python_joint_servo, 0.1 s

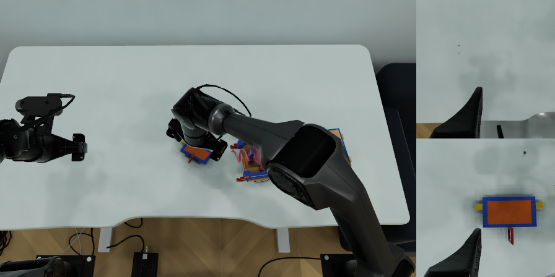R joints 47 136 -99 -5 56 79, 316 26 79, 3 -2 -100, -49 -87 0, 99. L joints 5 74 -37 -1 36 4, 260 321 204, 35 0 -94, 0 -100 0, 94. Camera -3 6 854, 40 -1 -92, 0 -100 1
right.servo_j([0.824, 2.366, -1.722, -0.091, 0.980, 1.386])
right.gripper.move(0.099)
left.servo_j([0.089, 1.300, -0.638, -0.022, 0.627, 0.071])
left.gripper.move(0.094)

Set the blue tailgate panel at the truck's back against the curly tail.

right.servo_j([0.838, 2.395, -1.735, -0.103, 0.961, 1.404])
right.gripper.move(0.100)
left.servo_j([0.089, 1.299, -0.636, -0.022, 0.625, 0.071])
